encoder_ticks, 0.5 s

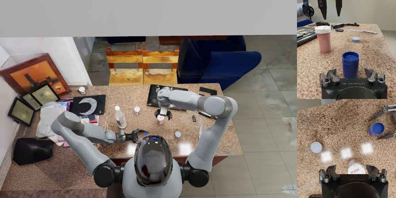R joints -108 -75 67 104 30 23 -52, 413 -101 136, 0 0 -100, 24 97 0, 81. L joints 140 44 -44 -116 -66 -36 1, 330 22 16, 18 -89 -41, -98 -20 0, 78. Camera -150 23 1272, 55 -2 -84, -3 -100 0
822,1194,2811,3234,2390,2306,1456,81,3636,2544,1552,723,1293,1643,2057,78

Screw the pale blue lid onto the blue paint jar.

822,1194,2811,3234,2390,2306,1456,81,3636,2544,1552,724,1293,1643,2057,27
